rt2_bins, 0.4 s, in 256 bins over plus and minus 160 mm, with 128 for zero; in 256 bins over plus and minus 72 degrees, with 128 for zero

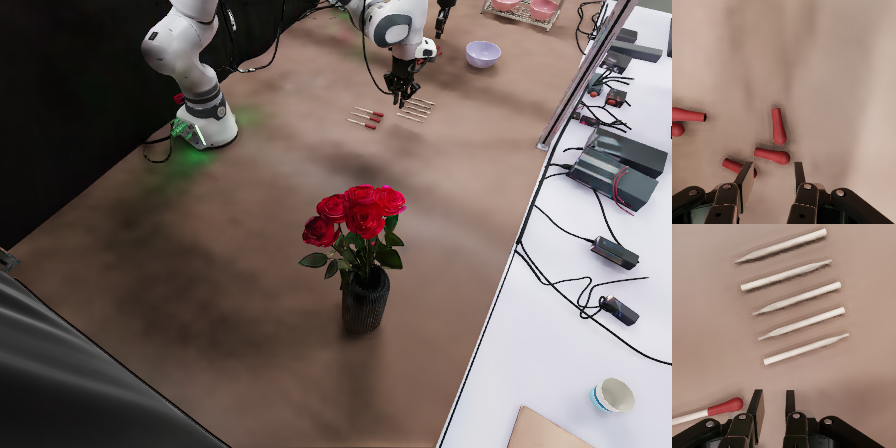R 491 -132 71, 4 -2 -100, 98 -21 5, 21. L 440 362 69, 0 0 -100, -12 99 0, 37. Camera 847 -1140 869, -29 48 -83, 86 51 0

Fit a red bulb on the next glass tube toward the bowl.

0 167 138 128 129 130 191 194 129 127 128 128 128 128 148
